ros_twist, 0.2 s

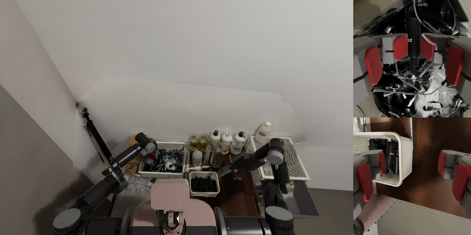R 358 -334 153, 5 37 -93, -1 -93 -37, 96. L 564 183 16, 21 -5 -98, 74 -64 19, 17. Camera -126 -27 1223, 69 2 -73, 0 -100 -2

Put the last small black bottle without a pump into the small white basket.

right_twist: {linear: {x: 0.000, y: 0.000, z: 0.000}, angular: {x: 0.00, y: 0.00, z: 0.00}}
right_gripper: {position: 0.096}
left_twist: {linear: {x: -0.004, y: -0.007, z: 0.003}, angular: {x: 0.00, y: 0.00, z: 0.00}}
left_gripper: {position: 0.017}
